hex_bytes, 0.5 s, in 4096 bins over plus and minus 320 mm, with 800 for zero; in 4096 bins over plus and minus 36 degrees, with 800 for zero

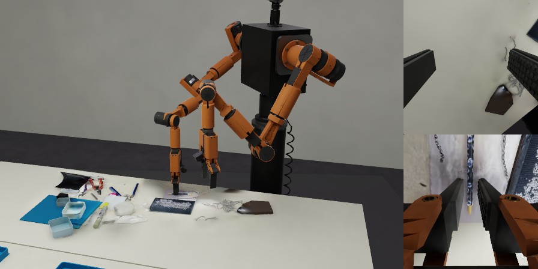R -113 888 1710, 0 100 0, -5 0 -100, 16. L 24 681 1374, 2 100 2, -36 -2 93, 72. Camera 910, 0 34 94, 100 0 0

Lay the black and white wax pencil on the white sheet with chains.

81480A7697FF8047F3008800800800800800800011
